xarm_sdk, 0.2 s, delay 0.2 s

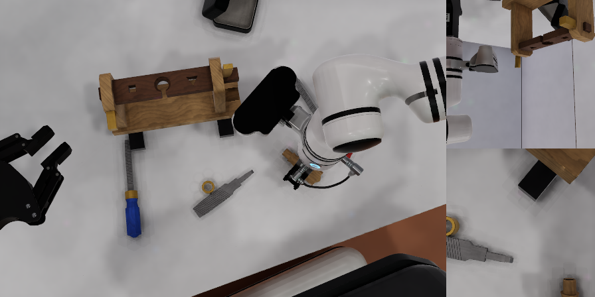R 242 -123 16, -2 0 -100, 41 -91 -1, 25. L 330 150 349, 40 -91 -11, 91 41 -1, 18. Camera 163 46 923, 17 -7 -98, -41 -91 0
right.set_servo_cartesian([242.5, -123.0, 15.5, -179.3, 0.9, 24.4])
right.set_gripper_position(327)
left.set_servo_cartesian([330.4, 150.5, 349.3, -174.6, 83.5, 119.3])
left.set_gripper_position(240)

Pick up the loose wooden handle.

right.set_servo_cartesian([243.7, -122.4, 14.9, -179.3, 0.7, 24.4])
right.set_gripper_position(525)
left.set_gripper_position(245)
